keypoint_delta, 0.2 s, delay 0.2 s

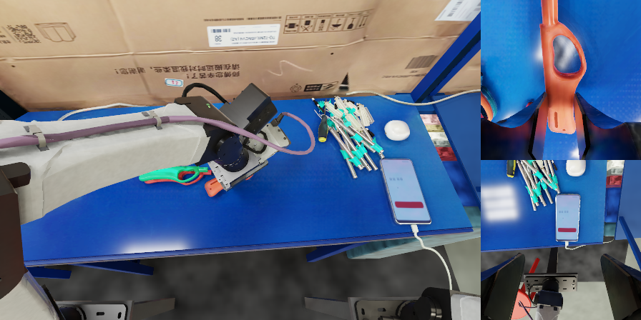R 357 238 220, 1 87 50, 100 -1 0, 87. L -20 528 224, 21 96 20, 50 7 -86, 29. Camera 557, 0 89 45, 100 0 0

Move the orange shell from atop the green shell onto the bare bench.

R500500500 L499509501493500509499499498
